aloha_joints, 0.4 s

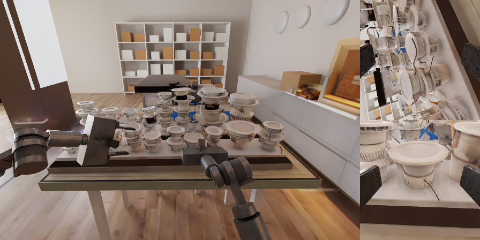R joints 144 -107 -106 -80 -19 64 18, 732 -77 76, 96 7 -26, 7 -100 -1, 85. L joints -145 -55 148 -117 -34 54 55, 662 215 144, 70 -58 -43, -33 27 -91, 94. Torso joints 57. Base. Camera 47 3 487, 93 0 -38, 0 -100 -1
[-2.527, -0.960, 2.580, -2.038, -0.592, 0.947, 0.954, 1.00, 2.517, -1.863, -1.850, -1.392, -0.335, 1.115, 0.308, 0.91, 0.057, 0.000, 0.000, 0.000]

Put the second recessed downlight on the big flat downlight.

[-2.527, -0.960, 2.580, -2.038, -0.592, 0.947, 0.954, 1.00, 2.536, -1.849, -1.888, -1.382, -0.322, 1.131, 0.344, 0.91, 0.057, 0.000, 0.000, 0.000]
